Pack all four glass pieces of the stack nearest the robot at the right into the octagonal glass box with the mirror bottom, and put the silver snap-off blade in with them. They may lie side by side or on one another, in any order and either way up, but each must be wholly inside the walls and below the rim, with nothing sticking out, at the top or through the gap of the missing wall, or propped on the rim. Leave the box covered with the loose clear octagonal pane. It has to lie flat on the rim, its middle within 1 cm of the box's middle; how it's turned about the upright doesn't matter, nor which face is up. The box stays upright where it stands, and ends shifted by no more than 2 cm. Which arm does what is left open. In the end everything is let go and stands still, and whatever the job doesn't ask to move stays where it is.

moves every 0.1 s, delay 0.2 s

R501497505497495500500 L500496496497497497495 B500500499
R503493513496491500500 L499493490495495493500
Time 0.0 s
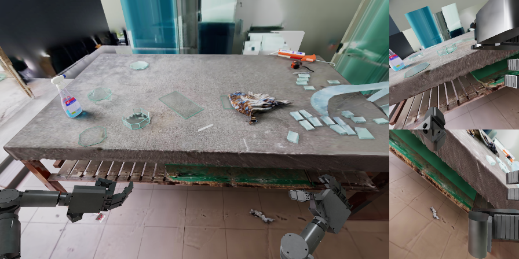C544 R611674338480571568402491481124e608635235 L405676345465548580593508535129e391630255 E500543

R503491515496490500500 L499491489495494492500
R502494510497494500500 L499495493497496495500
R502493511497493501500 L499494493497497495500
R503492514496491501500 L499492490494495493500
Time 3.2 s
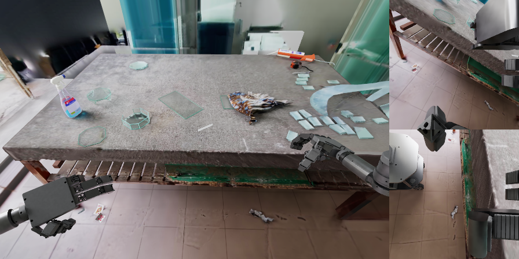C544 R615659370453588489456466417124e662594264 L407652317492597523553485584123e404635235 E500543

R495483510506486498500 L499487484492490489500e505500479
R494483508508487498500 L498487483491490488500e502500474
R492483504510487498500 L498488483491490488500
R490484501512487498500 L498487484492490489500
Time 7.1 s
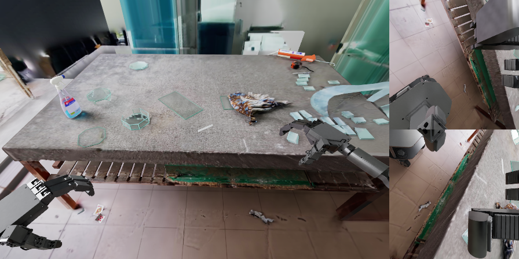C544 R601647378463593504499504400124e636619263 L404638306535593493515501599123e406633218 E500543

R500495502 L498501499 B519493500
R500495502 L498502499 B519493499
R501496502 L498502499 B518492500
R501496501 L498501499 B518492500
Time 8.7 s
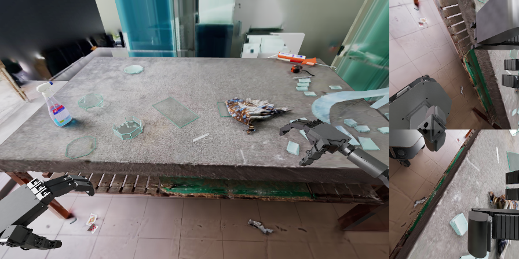C543 R605645375463593504499504400124e641617260 L409635302535593494515501599123e411631215 E500543

R501495501 L497501499 B519493500
R501495501 L497501499 B518493500
R500496502 L498501499 B518492500
R500495502 L498501500 B518492500
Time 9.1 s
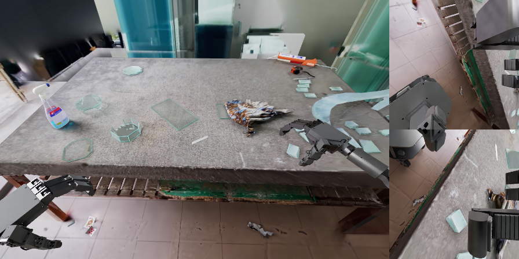C543 R606645374463593505499504400124e640617259 L408636303535593493516501599123e410631215 E500543

R501495502 L498502500 B518492500
R501495501 L498502499 B519493500
R501496501 L498501499 B519493500
R501496502 L498501500 B519493500
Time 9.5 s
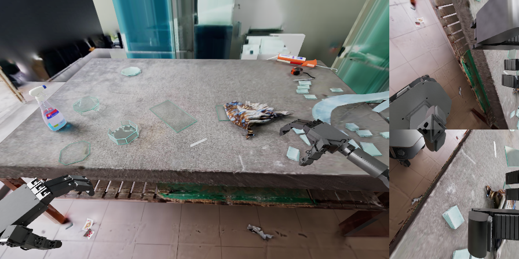C543 R604646375463593505499504400124e639618260 L407637304535593493516501599123e408632216 E500543

R500495502 L498501500 B519493500
R500495502 L497501499 B518493500
R501495501 L497501499 B518493500
R501495501 L498501499 B518492500
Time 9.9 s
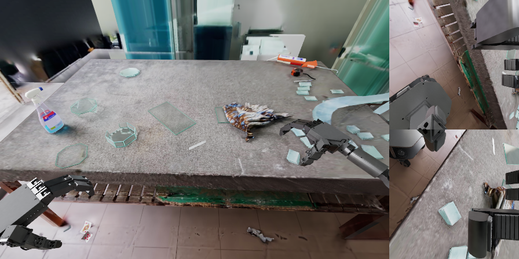C544 R605645375463593505498504400124e639617259 L408635304535593493516501599123e409631216 E500543

R501496502 L498501499 B518492500
R500496502 L498502500 B519492500
R501495502 L498502500 B519493500
R501495501 L498501499 B519493500
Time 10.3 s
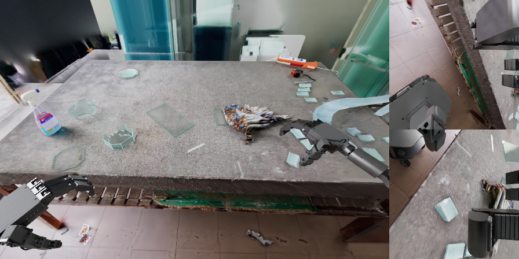C543 R606643374463593505497504400124e638614258 L407633307535593493518501598123e407629219 E500543

R500495501 L498501499 B518493500
R500495502 L498501499 B518493500
R501495502 L498501500 B518492500
R501495501 L497501500 B518493500
